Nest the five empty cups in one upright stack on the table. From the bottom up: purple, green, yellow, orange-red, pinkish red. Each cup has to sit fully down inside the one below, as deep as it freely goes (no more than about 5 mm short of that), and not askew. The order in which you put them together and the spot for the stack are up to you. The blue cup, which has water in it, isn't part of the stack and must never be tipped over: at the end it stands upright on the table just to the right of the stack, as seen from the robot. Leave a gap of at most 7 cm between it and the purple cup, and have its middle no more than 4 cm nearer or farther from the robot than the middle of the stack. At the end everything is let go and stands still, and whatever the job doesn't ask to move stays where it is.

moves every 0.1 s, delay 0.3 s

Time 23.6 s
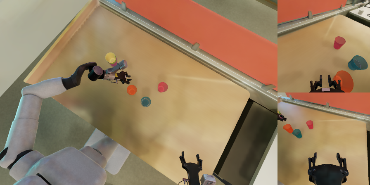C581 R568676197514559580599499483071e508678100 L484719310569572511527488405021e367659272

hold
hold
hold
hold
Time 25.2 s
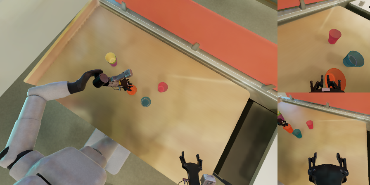C581 R568676197514559580599499483071e508678100 L486726301565576508527487404007e370663271

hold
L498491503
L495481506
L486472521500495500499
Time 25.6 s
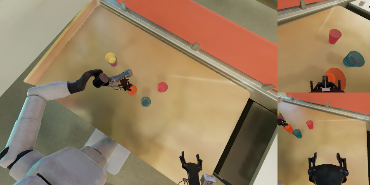C581 R568676197514559580599499483071e508678100 L486726301564576508527488404002e370662271

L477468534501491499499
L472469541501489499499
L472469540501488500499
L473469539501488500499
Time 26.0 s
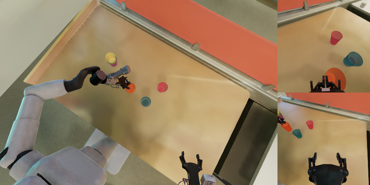C581 R568676197514559580599499483071e508678100 L481720306564577510531487406002e367660271

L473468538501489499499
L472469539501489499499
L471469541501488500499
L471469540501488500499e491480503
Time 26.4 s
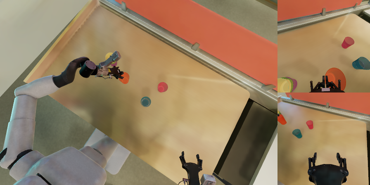C581 R568676197514559580599499483071e508678100 L470708321561577521546487412002e360655271

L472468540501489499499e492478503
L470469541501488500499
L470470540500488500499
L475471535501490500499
